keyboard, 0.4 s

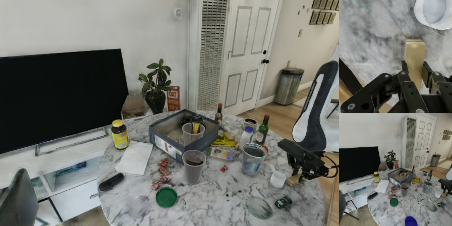R 523 560 491, 0 100 0, -31 0 95, 25. Camera 592, -1 45 89, 100 3 0

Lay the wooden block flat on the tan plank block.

> x19
